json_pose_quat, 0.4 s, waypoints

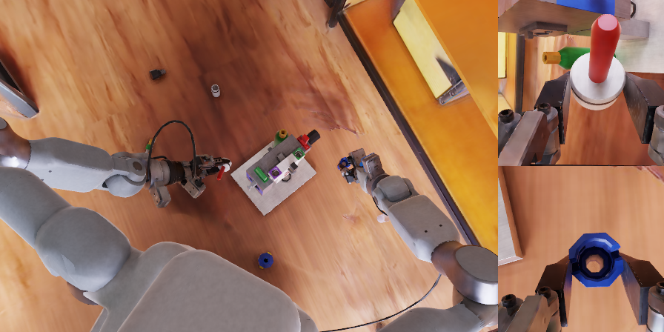R 531 -135 86, 31 41 -86, 80 -60 0, 34. L 318 186 244, 57 -58 -58, -56 24 -79, 36. Camera 122 3 1427, 19 10 -98, 46 -89 0
{"right": {"position": [0.531, -0.135, 0.086], "rotation": [0.117, -0.863, -0.429, -0.237], "gripper": 0.034}, "left": {"position": [0.318, 0.186, 0.244], "rotation": [0.123, -0.429, 0.777, -0.444], "gripper": 0.036}}

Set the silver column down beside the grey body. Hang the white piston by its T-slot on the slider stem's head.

{"right": {"position": [0.565, -0.119, 0.073], "rotation": [0.101, -0.894, -0.359, -0.247], "gripper": 0.000}, "left": {"position": [0.306, 0.168, 0.256], "rotation": [0.168, -0.337, 0.823, -0.425], "gripper": 0.000}}
